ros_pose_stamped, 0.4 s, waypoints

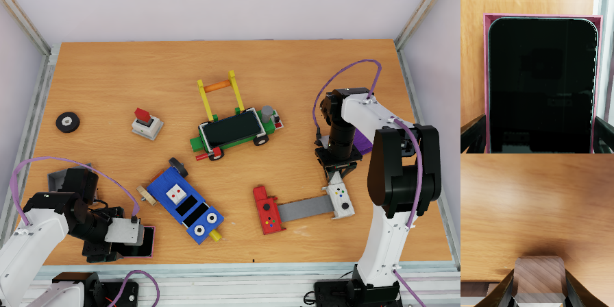R 298 -292 18, -41 -9 -91, 21 -98 0, 32. L 128 256 42, -9 -29 -95, -99 -1 10, 75. Camera 0 -3 863, 40 -1 -92, -1 -100 1
right_pose: {position: {x: 0.2980, y: -0.2921, z: 0.0183}, orientation: {x: 0.971, y: 0.102, z: -0.215, w: 0.022}}
right_gripper: {position: 0.0318}
left_pose: {position: {x: 0.1280, y: 0.2558, z: 0.0420}, orientation: {x: 0.706, y: -0.691, z: 0.069, w: 0.139}}
left_gripper: {position: 0.0752}

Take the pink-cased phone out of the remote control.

right_pose: {position: {x: 0.2980, y: -0.2921, z: 0.0183}, orientation: {x: 0.971, y: 0.101, z: -0.216, w: 0.022}}
right_gripper: {position: 0.0172}
left_pose: {position: {x: 0.1398, y: 0.2501, z: 0.0500}, orientation: {x: 0.701, y: -0.694, z: 0.097, w: 0.130}}
left_gripper: {position: 0.0609}
